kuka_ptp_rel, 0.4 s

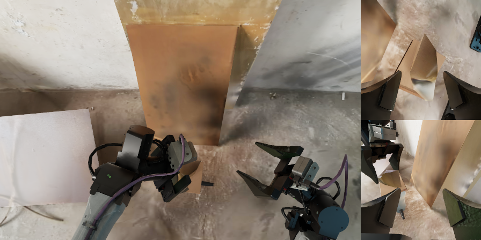R joints -16 66 22 71 -70 26, 286 -140 252, 55 82 16, 83 -56 -1, 87. L joints -19 79 69 -50 39 33, 257 45 189, 16 -72 -67, -91 -37 19, 87. Camera 152 4 921, 34 5 -94, 2 -100 -5

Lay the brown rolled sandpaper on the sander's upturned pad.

R: GRIP(86.9)
L: PTP_REL {A1 7.24, A2 -2.30, A3 5.38, A4 -11.48, A5 5.03, A6 7.73}
L: GRIP(87.0)
